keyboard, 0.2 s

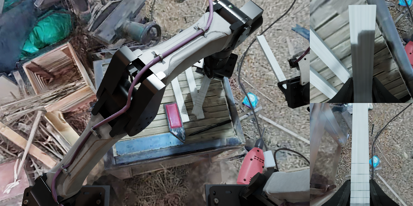R 354 634 301, -18 78 60, 96 1 28, 20. L 146 636 334, 4 100 7, 93 -1 -37, 20. Camera 698, -1 93 36, 100 1 0

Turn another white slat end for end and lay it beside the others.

R> x20 L> d1 f6 w9 i1 q17 l1 x20
